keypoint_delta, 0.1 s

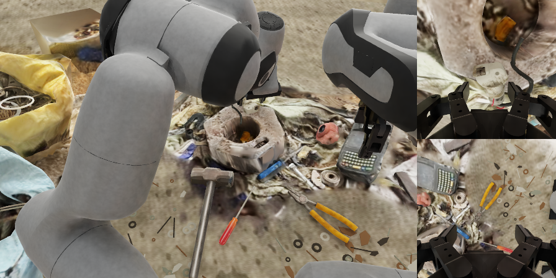R 296 537 488, 1 100 2, -18 2 -98, 85. L 124 754 838, -3 96 27, -99 2 -16, 56. Camera 850, 0 74 67, 100 0 0

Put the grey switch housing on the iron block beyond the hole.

L500460487497501499506501500
